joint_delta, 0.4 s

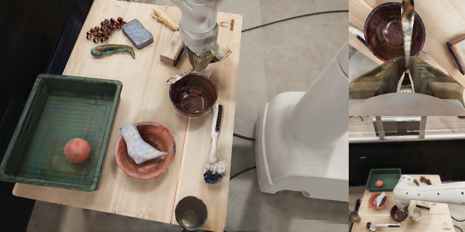R joints -16 37 72 102 -38 69 31, 419 2 149, -1 0 -100, 62 -78 -1, 8. Camera 423 479 760, 6 -46 -89, -99 -12 0

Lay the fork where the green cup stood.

R396469510499536515153492
